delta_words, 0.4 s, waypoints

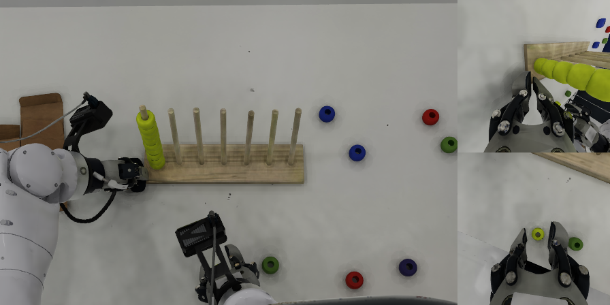R -16 1008 181, -24 81 53, 92 1 40, 41. L -146 1034 344, 62 74 26, 77 -64 -1, 0. Camera 1052, 0 94 35, 100 0 0

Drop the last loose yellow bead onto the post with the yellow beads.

R left 1 down 23 open 1 L right 0
